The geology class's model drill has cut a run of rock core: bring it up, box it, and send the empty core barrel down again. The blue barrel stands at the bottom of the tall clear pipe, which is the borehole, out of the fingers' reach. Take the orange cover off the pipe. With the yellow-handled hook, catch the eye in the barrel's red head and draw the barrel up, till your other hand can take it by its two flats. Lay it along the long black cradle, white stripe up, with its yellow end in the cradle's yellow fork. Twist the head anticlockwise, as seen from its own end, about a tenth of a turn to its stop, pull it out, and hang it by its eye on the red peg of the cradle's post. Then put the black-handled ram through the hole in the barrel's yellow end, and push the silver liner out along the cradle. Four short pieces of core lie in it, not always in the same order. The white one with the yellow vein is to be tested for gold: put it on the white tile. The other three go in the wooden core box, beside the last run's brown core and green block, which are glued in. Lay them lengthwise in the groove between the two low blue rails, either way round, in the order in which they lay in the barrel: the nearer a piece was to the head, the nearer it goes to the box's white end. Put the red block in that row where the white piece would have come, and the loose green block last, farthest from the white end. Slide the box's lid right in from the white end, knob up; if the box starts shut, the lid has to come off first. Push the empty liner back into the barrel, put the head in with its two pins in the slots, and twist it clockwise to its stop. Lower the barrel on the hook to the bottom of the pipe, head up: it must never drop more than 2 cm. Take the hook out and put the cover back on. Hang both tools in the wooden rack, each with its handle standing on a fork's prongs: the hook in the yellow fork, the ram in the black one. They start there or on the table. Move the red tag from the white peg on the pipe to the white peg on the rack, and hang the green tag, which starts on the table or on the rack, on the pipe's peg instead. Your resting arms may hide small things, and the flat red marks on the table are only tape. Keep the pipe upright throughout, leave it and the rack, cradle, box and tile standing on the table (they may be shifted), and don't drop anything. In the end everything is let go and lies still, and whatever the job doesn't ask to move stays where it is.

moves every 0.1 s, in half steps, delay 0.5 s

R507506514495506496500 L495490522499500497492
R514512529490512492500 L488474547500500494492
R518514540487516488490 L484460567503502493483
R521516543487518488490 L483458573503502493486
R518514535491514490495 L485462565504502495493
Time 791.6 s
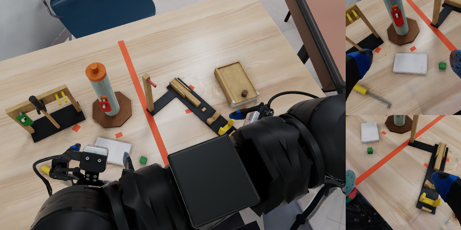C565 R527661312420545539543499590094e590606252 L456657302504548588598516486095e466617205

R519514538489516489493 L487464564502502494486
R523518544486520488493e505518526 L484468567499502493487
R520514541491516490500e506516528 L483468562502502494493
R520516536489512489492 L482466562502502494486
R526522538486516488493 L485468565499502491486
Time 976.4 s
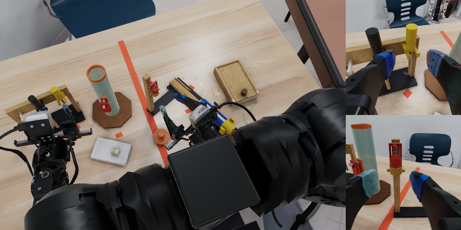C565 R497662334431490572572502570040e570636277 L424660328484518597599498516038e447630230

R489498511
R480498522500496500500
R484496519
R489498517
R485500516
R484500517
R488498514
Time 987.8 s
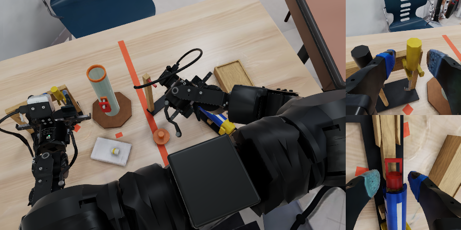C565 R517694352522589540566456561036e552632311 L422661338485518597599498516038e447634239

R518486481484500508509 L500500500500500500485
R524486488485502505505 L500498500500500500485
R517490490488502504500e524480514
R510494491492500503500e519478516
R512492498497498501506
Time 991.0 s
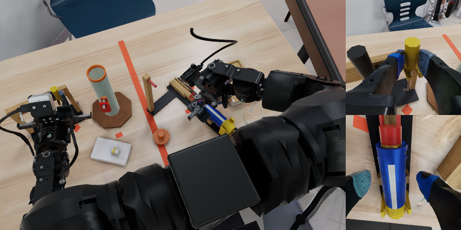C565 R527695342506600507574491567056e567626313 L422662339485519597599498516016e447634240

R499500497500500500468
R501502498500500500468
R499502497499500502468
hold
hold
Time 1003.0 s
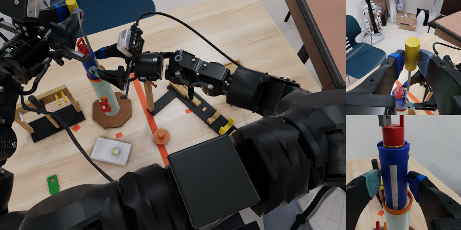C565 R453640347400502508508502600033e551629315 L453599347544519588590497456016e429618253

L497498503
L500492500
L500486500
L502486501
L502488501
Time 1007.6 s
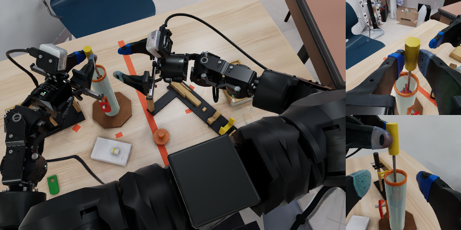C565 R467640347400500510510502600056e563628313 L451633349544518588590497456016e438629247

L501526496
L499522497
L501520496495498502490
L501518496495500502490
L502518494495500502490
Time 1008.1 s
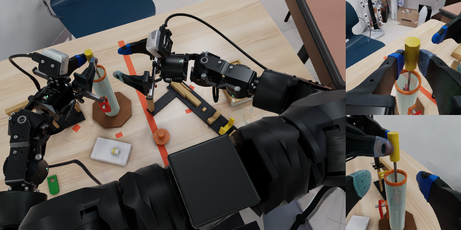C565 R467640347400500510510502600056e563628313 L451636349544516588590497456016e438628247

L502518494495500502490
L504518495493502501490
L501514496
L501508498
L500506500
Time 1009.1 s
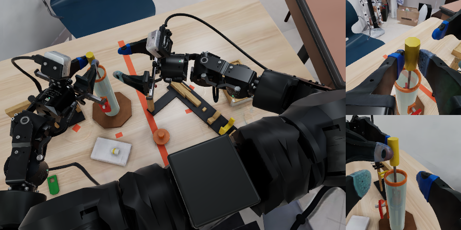C565 R467640347400500510510502600056e563628313 L451638349544517588590497456016e437628246

L508498497500498500490
L512498496
L515498495502498501490
L513498494
L511500494500498500490
L507498499
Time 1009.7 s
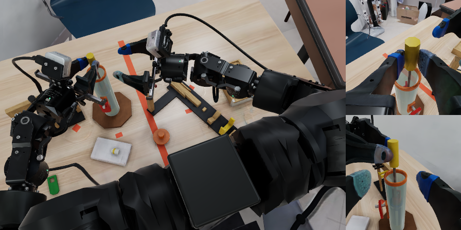C565 R467640347400500510510502600056e563628313 L451639349543519588590497457016e437628246

L504498500e494494500
L499488502e491492501
L497480501
L497472501
L499470502
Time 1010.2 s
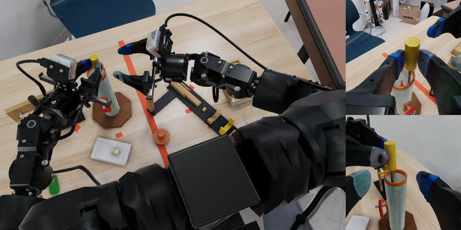C565 R467640347400500510510502600056e563628313 L453639347541519589591497458016e437628245

L499472502
L500476500
L500486500
L499490502
L499494502
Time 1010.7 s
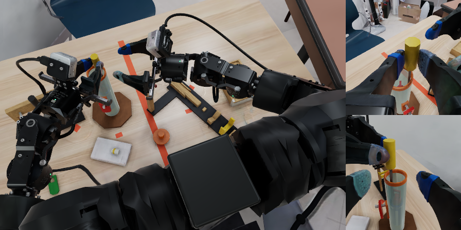C565 R467640347400500510510502600056e563628313 L454637347541520589591496459016e436627245

L499494502
L500494500
L500494500
L499494502
L497496501
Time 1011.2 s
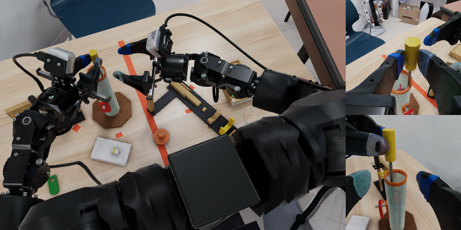C565 R467640347400500510510502600056e563628313 L454634347542519589591497458016e436626245

hold
hold
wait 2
R513502479499504497500 L497486501
R525502458497510497500 L496472500
R534508443496512494490 L498446499
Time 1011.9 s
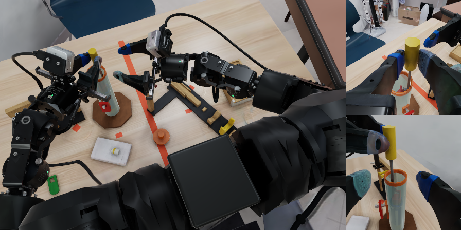C565 R467640347400500510510502600056e564628312 L454633348541519589591497458016e435626245

R536506437496512494490 L503430497
R536506437496512494494 L506422496
R534522443495512491494 L499444470503492503490
R534536447495514491495 L492466445501484503490
R535544450494516489500 L496482429498484499490
R532556459494516489500 L485512442500480500490
R528564473495516491500e507510455 L472544456497476501490
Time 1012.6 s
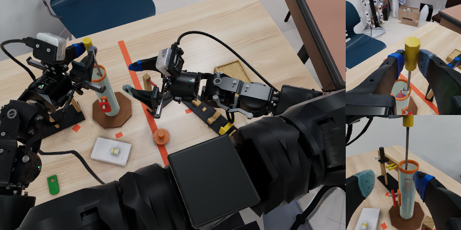C565 R474641336402504520520503598047e573628305 L453623347541519589591496458016e433623244

R527568481495516491500e500514457 L466562462494474498490
R524568488493518491500 L467560469498476499490e535512456
R522564494495516491500 L467564476499476497490e539520466
R521564491495514491500 L463568479498474495490
R514548493497510492500 L472552484497482497490
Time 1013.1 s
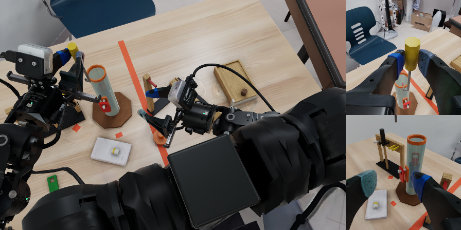C565 R483650325406512533534504594042e580627296 L449616334526517595596498474016e432617232

R513548488497510492500 L475556492496486499490
R517554490499514493500 L468562498498482499490
R523568486495516491500 L464574498497480497490
R515548489496510494500 L477550499501486498490
R516548492497510492500 L480552507498488499490
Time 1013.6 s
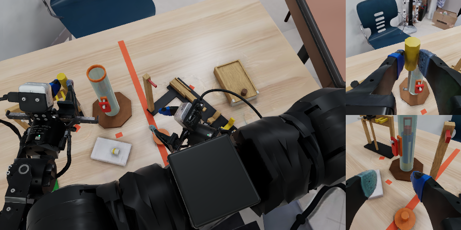C565 R489665323413521545547505588042e579630288 L440630327506518598600498494016e439619222

R517550496497512492500 L480554513500490500490
R518552492494512493500 L480556513498490499490
R515542495498510495500 L485546511498492499490
R512532496498508495500 L490532509
R512526498498506495500 L492526510501498498490
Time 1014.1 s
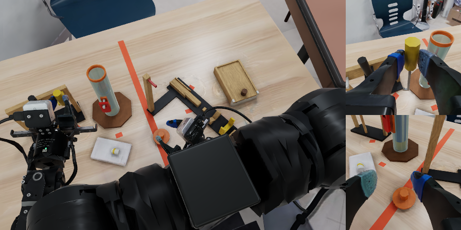C565 R493677321420526553556504583042e576633283 L433643326494518598600498507016e444624223

R510522497499506497500 L493522512500498500490
R508520497 L496520511
R506518496499504497500 L498514510500498500490
R505518498499504497500 L497516507
R505516498499504497500 L499516508
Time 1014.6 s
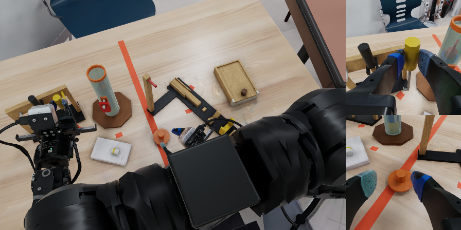C565 R496687319425531559563504578042e572635280 L429653328487519597599498514016e447629227

R505516498499504497500 L497516507501498498490
R505512498e491504485 L500512506
R503508497e494502487 L503508503
R501504496 L506504502
L506504500
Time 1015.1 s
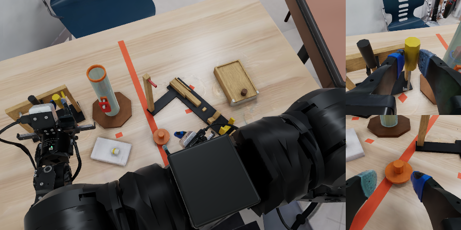C565 R497691319428532561565503576042e570636279 L426657330485519597599498515016e447631230

L506504500
L506504500
L504502500
hold
hold
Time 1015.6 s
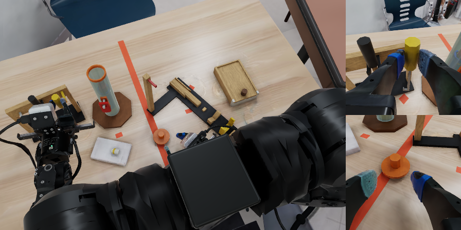C565 R499693319430534563567502574042e569637277 L426658331484518597599497517016e448632232

hold
R487506510 L497502507
R475512518498496499500 L493502517
R470512527 L488502523
R477512525 L487502523
R482512519 L487502521
R485508516 L491502518
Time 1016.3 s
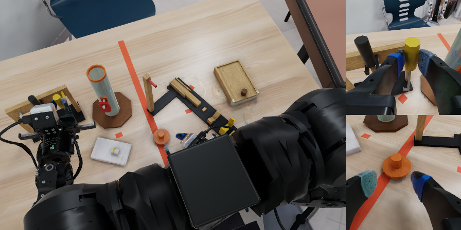C565 R498694318429534562567503574042e569637277 L426659331485518597599497516016e448632232

R486506514 L492502514
R489506511 L493502512
R494504509 L494506509
R499502504 L499510504
R497500501500498500460 L500512500
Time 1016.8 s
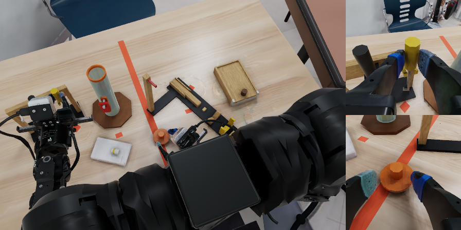C565 R493696323428534561566503575042e563639280 L424659336485518597599497516016e447633236

R497500501500498500460 L500512500
R499500502502500501474 L499506502
R501500503501500498486
R500502500501500498486
R500502500498500499486
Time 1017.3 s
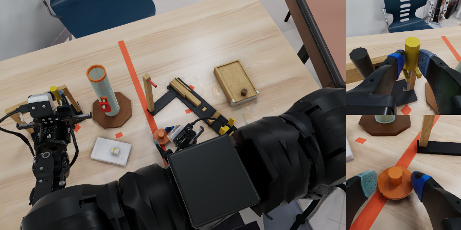C565 R491697325428534561566503575034e561640281 L423661338484518597599497516016e447634239

hold
hold
hold
hold
hold
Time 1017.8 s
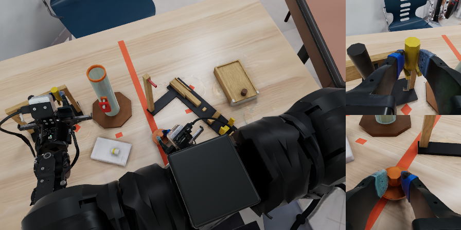C565 R491697325428534561565503576016e561640281 L423662338484518597599497516016e447634239

hold
hold
L500500500500500500514
L500500500500500500507
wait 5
L500500500500500500508
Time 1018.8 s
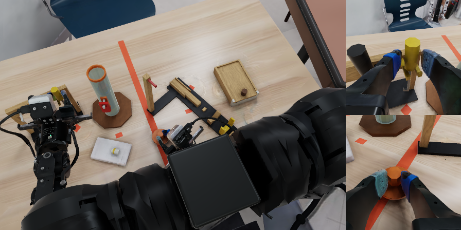C565 R491697325428534561565503576016e561640281 L423662338484518597599497516023e447634240

L500500500500500500508
L500500500500500500505
hold
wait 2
L499498476
L497494454
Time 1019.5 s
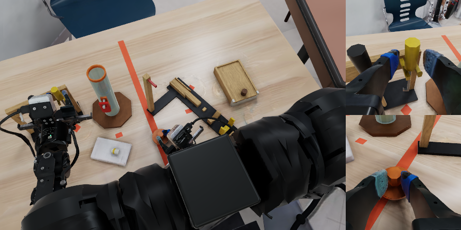C565 R491697325428534561565503576016e561640281 L423662338485518597599497516030e447634239

L509508439493502501505
L521518437488504502505
L524518451489504500500
L531524465487506499508
L545530473486508498508
L554538472481508499500
L558534489487506499500
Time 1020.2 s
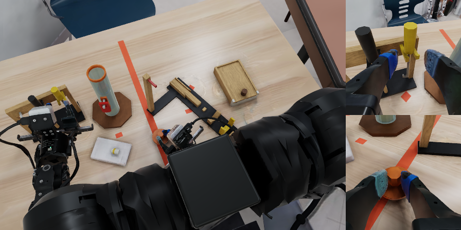C565 R491697325428534561565503576016e561640281 L425663330486521597599497514033e447632233

L553522508
L548520515499500497500
L534516512498500499500
L521510506
L515508506
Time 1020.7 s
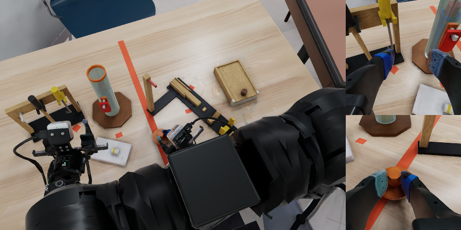C565 R491697325428534561565503576016e561640281 L435670322491533594600499510042e449630227

L515506506
L517506507
L513506505
L513506505
L511506504
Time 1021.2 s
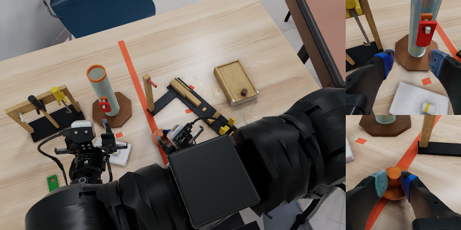C565 R491697325428534561565503576016e561640281 L445674325493534594600498508042e453633228

L511506504
L507504503
L504502501
hold
hold
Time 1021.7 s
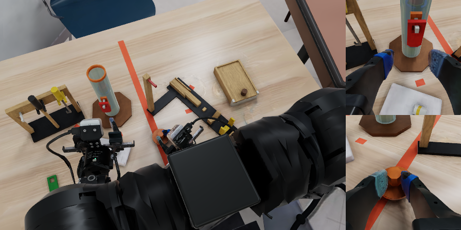C565 R491697325428534561565503576016e561640281 L449675326493534594600498508042e455635230

hold
L498506514498498499500
L498510527
L498506521
L498506516
L500508517
L499506519
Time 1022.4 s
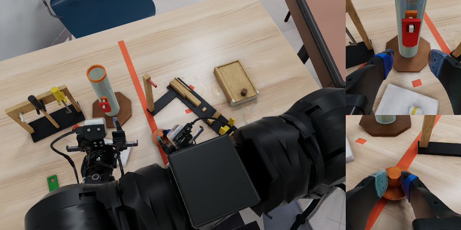C565 R491697325428534561565503576016e561640281 L450676327493535594600498508042e456635231

L498506516
L500504511
L500502511
L500504511
L498504514
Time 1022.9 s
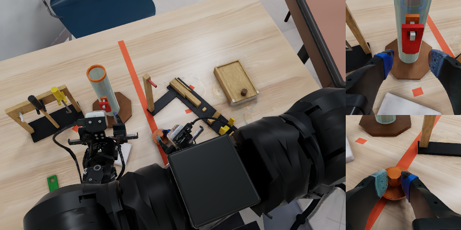C565 R491697325428534561565503576016e561640281 L450678332492535593600498509042e457637236

L501504509
L500500504
hold
L500500500501500498460
L500500500501500498460
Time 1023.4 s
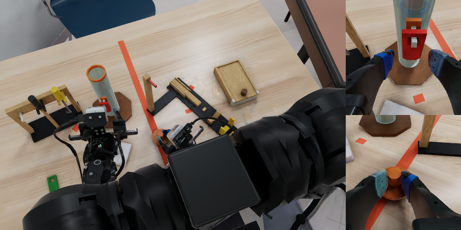C565 R491697325428534561565503576016e561640281 L449679335492535593600498510042e457638239

L500500500498500499473
L500500500500500500477
L500500500500500500477
L500500500500500500477
hold
